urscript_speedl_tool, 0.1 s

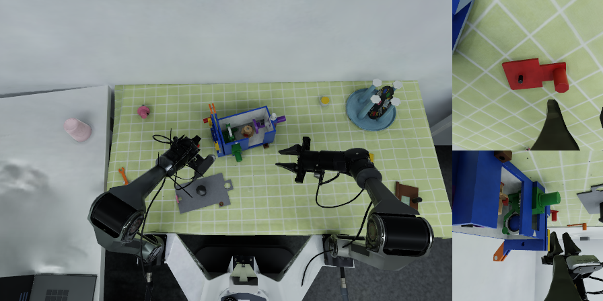R 127 851 266, -83 51 23, -24 3 -97, 33. L -199 916 305, -23 95 23, -64 3 -77, 39. Camera 999, -5 94 33, 100 6 0

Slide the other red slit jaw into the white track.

speedl(in_tool([0.000, 0.000, 0.000, 0.00, 0.00, 0.00]), a=5) # right
rq_move(171) # right
speedl(in_tool([0.029, 0.006, -0.003, 0.12, -0.50, 0.52]), a=5) # left
rq_move(154) # left
